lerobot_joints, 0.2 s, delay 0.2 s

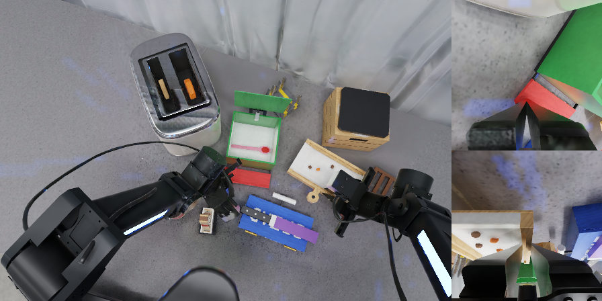R joints -11 122 72 -33 -39 -81, 399 -215 65, 18 60 -78, -95 30 1, 11. L joints -26 120 56 4 8 107, 374 39 20, 35 -34 -87, 62 -61 49, 0. Camera 245 5 797, 25 7 -97, 27 -96 0
{"right_j1.pos": -10.6, "right_j2.pos": 122.0, "right_j3.pos": 72.3, "right_j4.pos": -32.9, "right_j5.pos": -38.9, "right_j6.pos": -80.5, "right_grip.pos": 13, "left_j1.pos": -26.5, "left_j2.pos": 120.2, "left_j3.pos": 56.4, "left_j4.pos": 3.6, "left_j5.pos": 8.1, "left_j6.pos": 106.6, "left_grip.pos": 0}

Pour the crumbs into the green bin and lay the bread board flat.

{"right_j1.pos": -6.3, "right_j2.pos": 113.0, "right_j3.pos": 77.5, "right_j4.pos": -50.1, "right_j5.pos": -39.0, "right_j6.pos": -85.9, "right_grip.pos": 0, "left_j1.pos": -26.5, "left_j2.pos": 121.5, "left_j3.pos": 56.2, "left_j4.pos": 2.6, "left_j5.pos": 7.6, "left_j6.pos": 106.7, "left_grip.pos": 0}
